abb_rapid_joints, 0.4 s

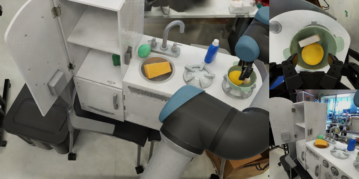R joints -212 -38 49 -102 -90 64, 765 -324 194, 1 0 -100, -99 10 -1, 66. Camera -8 61 1138, 57 3 -82, 6 -100 0
MoveAbsJ [-212.3,-37.6,49.5,-101.9,-89.8,63.5], vmax, fine, tool0;
g_MoveTo 65.9;

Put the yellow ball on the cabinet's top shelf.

MoveAbsJ [-212.4,-36.4,52.0,-105.6,-89.8,63.5], vmax, fine, tool0;
